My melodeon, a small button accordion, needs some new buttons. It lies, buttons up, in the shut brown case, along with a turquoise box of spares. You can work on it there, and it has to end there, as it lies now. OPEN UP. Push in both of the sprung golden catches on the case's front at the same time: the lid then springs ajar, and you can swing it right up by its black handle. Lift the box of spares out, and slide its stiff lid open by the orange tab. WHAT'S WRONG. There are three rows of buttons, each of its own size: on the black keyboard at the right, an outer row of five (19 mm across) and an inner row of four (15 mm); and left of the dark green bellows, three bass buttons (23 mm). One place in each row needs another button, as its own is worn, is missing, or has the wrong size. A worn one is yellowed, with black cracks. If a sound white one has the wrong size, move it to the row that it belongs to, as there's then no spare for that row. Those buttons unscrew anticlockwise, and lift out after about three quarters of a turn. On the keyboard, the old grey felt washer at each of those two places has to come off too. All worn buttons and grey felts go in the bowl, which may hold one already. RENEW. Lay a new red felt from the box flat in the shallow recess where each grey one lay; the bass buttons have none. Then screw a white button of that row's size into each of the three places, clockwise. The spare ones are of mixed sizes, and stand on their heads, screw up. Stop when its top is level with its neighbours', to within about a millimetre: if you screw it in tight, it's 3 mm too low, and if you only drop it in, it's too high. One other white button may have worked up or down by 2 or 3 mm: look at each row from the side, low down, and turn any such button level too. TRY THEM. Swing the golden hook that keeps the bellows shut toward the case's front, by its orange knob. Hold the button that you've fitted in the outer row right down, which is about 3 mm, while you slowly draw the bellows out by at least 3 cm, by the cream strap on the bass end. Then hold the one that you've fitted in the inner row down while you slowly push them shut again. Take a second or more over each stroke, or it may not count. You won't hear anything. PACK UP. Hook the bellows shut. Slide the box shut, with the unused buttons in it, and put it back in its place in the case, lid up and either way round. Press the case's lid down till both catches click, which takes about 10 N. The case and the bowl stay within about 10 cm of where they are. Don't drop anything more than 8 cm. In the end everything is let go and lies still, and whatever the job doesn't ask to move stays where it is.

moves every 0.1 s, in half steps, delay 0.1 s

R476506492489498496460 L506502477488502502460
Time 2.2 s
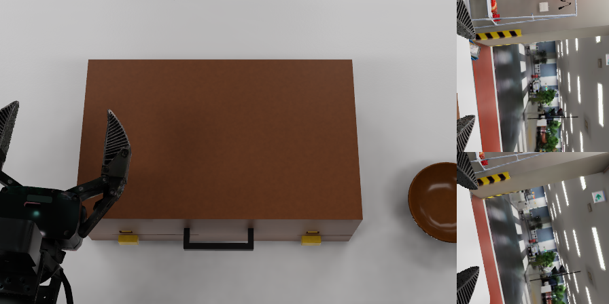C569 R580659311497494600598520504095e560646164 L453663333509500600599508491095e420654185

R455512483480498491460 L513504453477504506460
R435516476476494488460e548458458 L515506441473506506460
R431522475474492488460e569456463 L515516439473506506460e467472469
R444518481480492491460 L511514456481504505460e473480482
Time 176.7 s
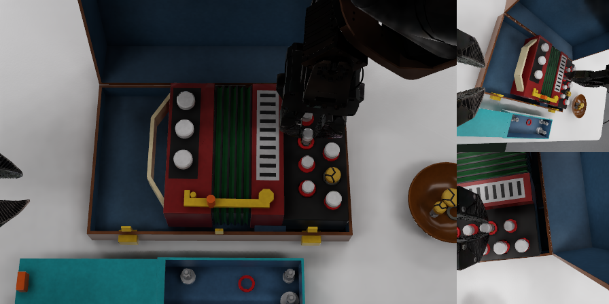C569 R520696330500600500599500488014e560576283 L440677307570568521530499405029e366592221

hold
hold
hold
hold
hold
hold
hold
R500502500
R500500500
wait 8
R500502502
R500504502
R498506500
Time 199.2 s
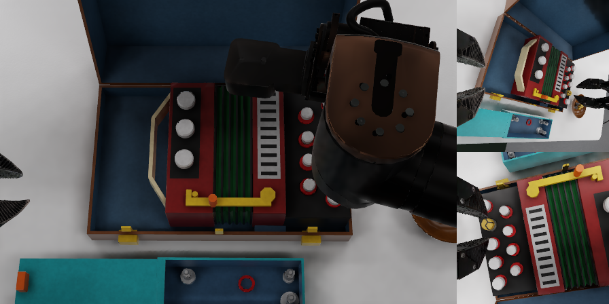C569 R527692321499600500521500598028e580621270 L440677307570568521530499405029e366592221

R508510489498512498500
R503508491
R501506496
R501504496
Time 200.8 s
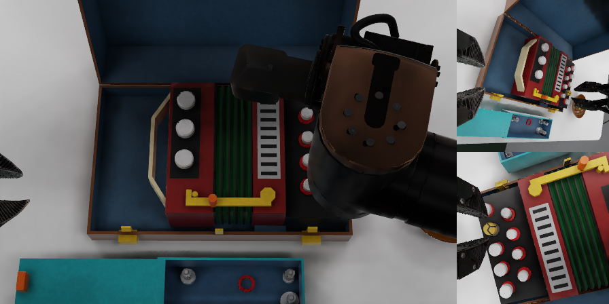C569 R529695318500600499526501596028e579623269 L440677307570568521530499405029e366592221

R498512502
R500514500
R498512502
R498510502
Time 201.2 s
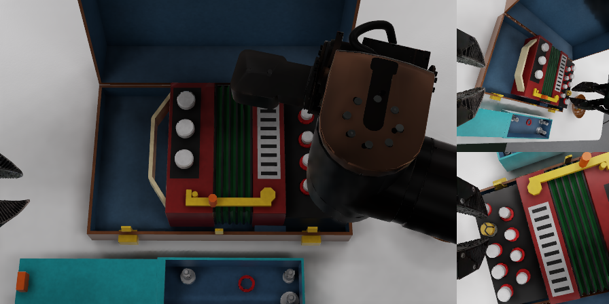C569 R529697319500600499526501596028e579624268 L440677307570568521530499405029e366592221

R500506502502500502480
R500504502502500502480
R502504498500500500484
R500502498498498500491e501492504
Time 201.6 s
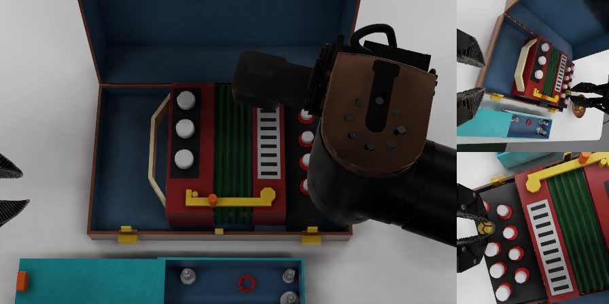C569 R529698319500600500527500596018e579625268 L440677307570568521530499405029e366592221

R500502498498498500491
R500500498500500500491
hold
hold
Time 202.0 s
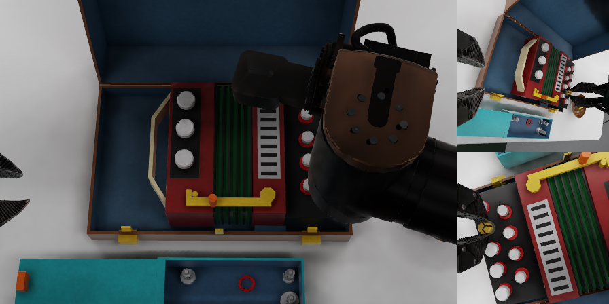C569 R528698319499600500526500596018e579624268 L440677307570568521530499405029e366592221

hold
hold
hold
R500500498500470498490
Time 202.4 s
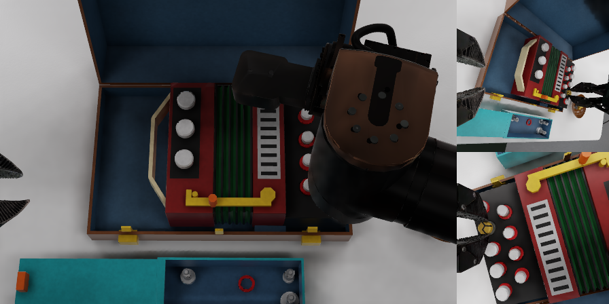C569 R528698319499600500526500596018e580624268 L440677307570568521530499405029e366592221

R500500498500442498490
R502500500500434500490
R502500500498436500490
R502500500498438500490
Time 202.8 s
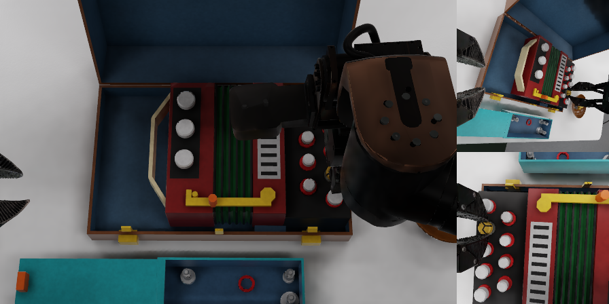C569 R528698319500600500488500599018e586621267 L440677307570568521530499405029e366592221

R502500500500440500490
R504500499500442500490
R504500499500444500490
R504500501500444500490
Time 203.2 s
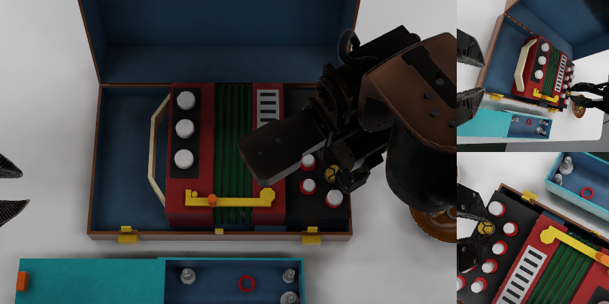C569 R528698319500600500446500584018e592617266 L440677307570568521530499405029e366592221

R504500501500444498490
R504500501500446498490
R504500501500446498490
R505500503500444500490
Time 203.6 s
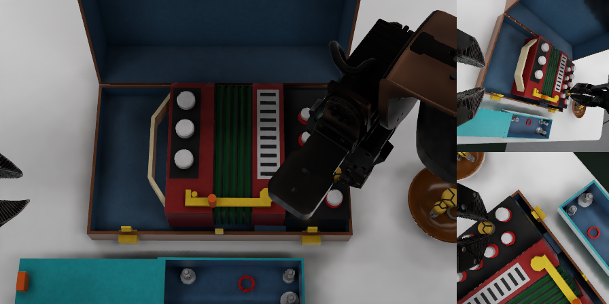C569 R528698319500600500417500556018e593612267 L440677307570568521530499405029e366592221

R505502503500444500490
R505502503500444498490
R505500503500444498490
R505500503500440498490
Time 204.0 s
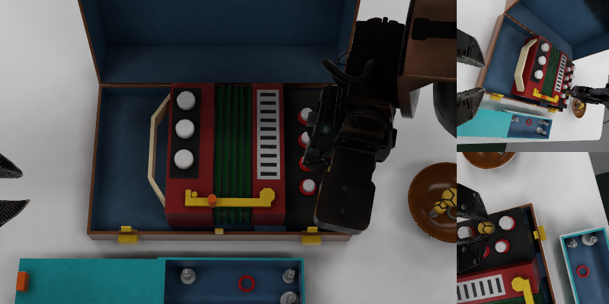C569 R528698319499600500401499517018e591608270 L440677307570568521530499405029e366592221

R505500503500440498490
R503500504500436498490e461492522
R503500506502434498490e457494521
R503500506500440500490
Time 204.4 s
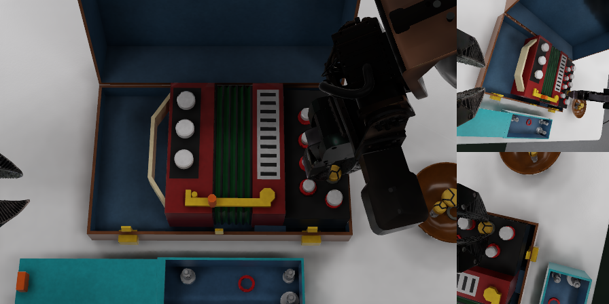C569 R528698319500600500404500471018e584605275 L440677307570568521530499405029e366592221

R503496506500442500490
R503494506500450500490
R501494504502456498490
R501494504502458498490
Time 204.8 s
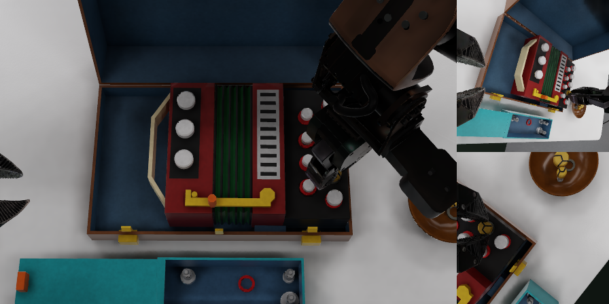C569 R528698319500600499423499436018e577603278 L440677307570568521530499405029e366592221

R501494504502458500490e496458511
R501494506502456500490e502444512
R503496506502452498490
R501496504502446498490
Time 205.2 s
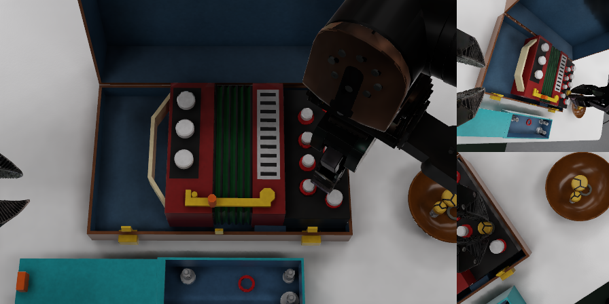C569 R528698319500600499447499415018e577596280 L440677307570568521530499405029e366592221

R501494504502440500490
R501494504502432500490
R499494504504428499490
R501496504504422499490
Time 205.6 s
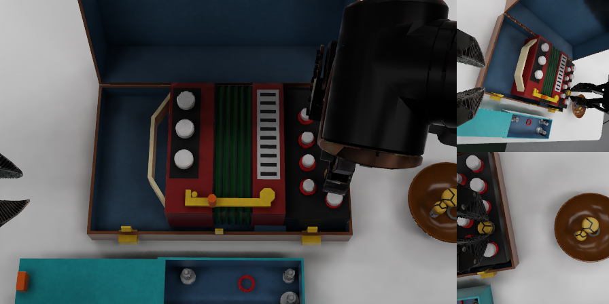C569 R528698319500600499489499401018e578587280 L440677307570568521530499405029e366592221

R500494502502418500490
R500494502502418500490
R498494502502420500490
R500494502500424500490
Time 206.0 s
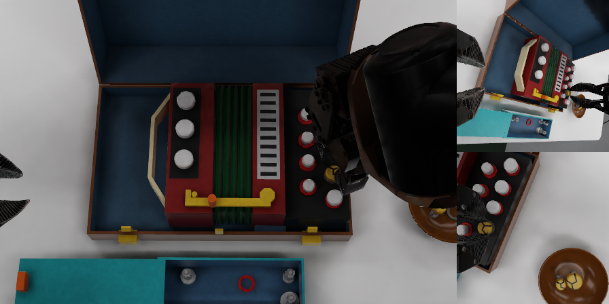C569 R528698319500600500547500412018e580579279 L440677307570568521530499405029e366592221

R498496502500426500490
R498496502500430500490
R498496502500432500490
R500496502500430500490e461470508
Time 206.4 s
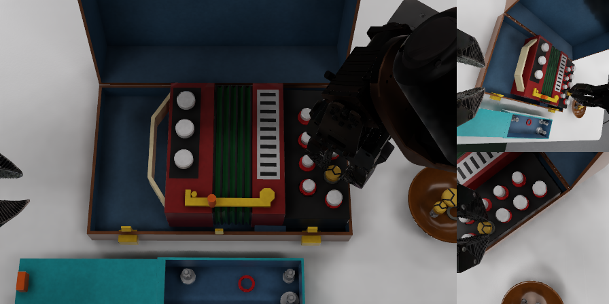C569 R528698319500600500585500448018e579575279 L440677307570568521530499405029e366592221

R500498502500426500490e447468510
R503494504502456498490
R501496504500488500490
hold
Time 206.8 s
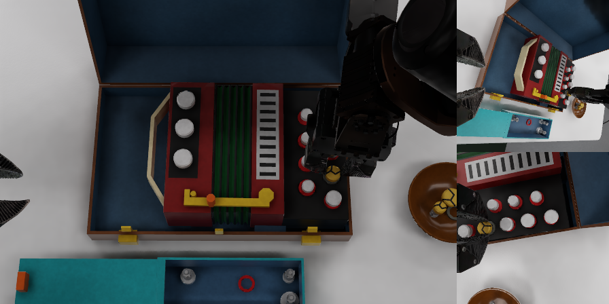C569 R528697319499600500599501484018e573571280 L440677307570568521530499405029e366592221

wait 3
R500498502
R500496502
R500492502e478478501
R500488502e474470500
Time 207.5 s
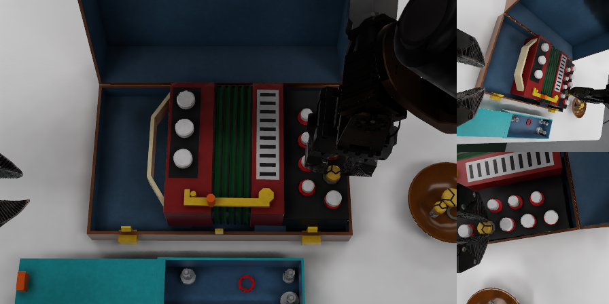C569 R528697319499600500599501484018e573571280 L440677307570568521530499405029e366592221

R500484502
R500482502
R500486502
R500486502
